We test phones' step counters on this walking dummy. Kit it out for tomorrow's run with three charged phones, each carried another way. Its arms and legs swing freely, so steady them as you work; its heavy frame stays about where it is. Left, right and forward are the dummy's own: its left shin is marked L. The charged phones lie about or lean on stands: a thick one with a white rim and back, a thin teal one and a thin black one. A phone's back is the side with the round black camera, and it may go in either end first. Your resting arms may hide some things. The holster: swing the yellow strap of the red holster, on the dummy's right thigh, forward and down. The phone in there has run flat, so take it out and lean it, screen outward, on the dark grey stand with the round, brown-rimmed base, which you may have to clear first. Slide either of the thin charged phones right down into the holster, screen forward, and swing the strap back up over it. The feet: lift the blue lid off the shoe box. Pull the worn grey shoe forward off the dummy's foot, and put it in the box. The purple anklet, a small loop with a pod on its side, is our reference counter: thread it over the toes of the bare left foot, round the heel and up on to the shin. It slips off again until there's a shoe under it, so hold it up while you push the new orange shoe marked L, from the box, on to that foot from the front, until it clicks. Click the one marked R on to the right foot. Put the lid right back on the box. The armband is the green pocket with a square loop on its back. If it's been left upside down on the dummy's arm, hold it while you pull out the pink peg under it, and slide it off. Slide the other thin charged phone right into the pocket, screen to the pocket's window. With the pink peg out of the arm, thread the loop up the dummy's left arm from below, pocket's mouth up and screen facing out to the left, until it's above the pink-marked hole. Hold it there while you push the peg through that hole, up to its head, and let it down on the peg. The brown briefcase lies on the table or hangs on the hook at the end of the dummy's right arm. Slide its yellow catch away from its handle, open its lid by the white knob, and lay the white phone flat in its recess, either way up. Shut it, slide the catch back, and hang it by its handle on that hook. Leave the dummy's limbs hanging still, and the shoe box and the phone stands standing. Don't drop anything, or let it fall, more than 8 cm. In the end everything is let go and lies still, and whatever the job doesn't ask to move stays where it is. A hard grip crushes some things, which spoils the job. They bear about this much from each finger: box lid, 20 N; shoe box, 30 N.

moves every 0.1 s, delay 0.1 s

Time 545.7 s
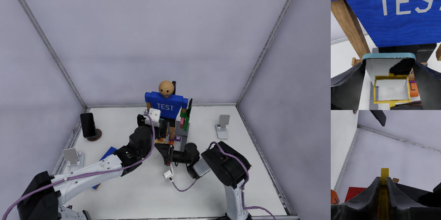C545 R479672356401504516491406468012 L486635367523508597597506477070

L498462505508499490490
L498462505508499490490
L498465504507499491490
L498475501505499493490
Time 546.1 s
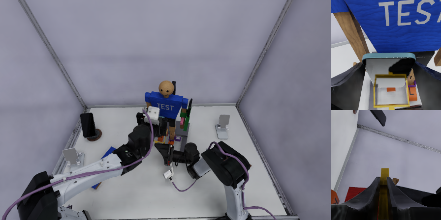C545 R479672356401504516491406468012 L486630368523503597597504477070

L498487499503500496490
L498496498
L498499498
L498500498
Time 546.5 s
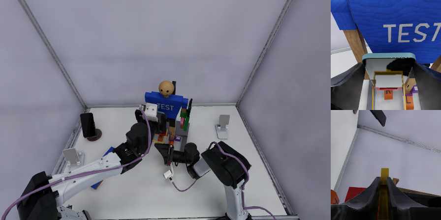C545 R479672356401504516491406468012 L486626369522498597597500478070

L498501498
L498501498
L498502498
L499504499
